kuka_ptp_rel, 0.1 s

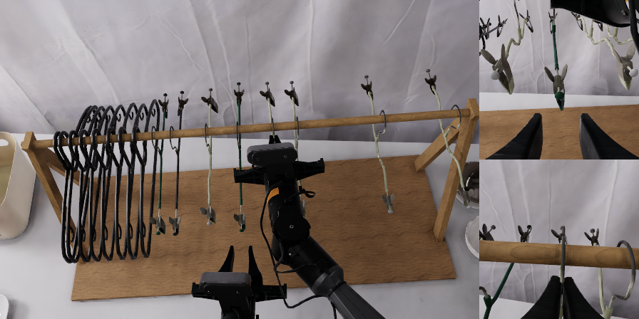R joints 34 125 -116 -77 32 82, 543 41 332, 97 17 -16, 17 -98 1, 2. L joints -63 91 -44 -77 -65 45, 342 91 259, 99 5 -12, 5 -100 0, 28. Camera 10 -1 1075, 55 12 -83, 10 -99 -8

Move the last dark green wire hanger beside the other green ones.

R: PTP_REL {A1 -0.51, A2 -0.50, A3 0.89, A4 -0.59, A5 -0.54, A6 0.62}
R: GRIP(0.0)
L: GRIP(27.8)
